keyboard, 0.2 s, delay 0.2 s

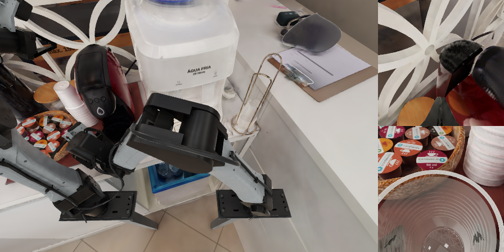R -349 527 272, -72 47 50, 57 -1 82, 60. L -407 286 478, 38 54 75, 89 -2 -45, 0. Camera 571, 0 83 55, 100 0 0

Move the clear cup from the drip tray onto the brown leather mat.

R> a1 f3 x1
